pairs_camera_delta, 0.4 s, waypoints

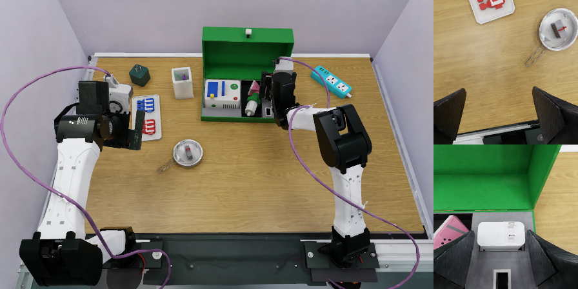R 205 -217 1146, 3 -68 73, 100 3 -1, 64. L -251 -15 863, 9 -8 99, 99 14 -8, 82. Camera 947, 0 -49 -87

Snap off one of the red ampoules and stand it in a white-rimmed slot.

R: position x=+22 y=+45 z=-80 rotation rx=-6.4 ry=+1.8 rz=-2.7 grip=+1 | L: position x=+4 y=-53 z=+119 rotation rx=-17.1 ry=-5.4 rz=-9.8 grip=+1
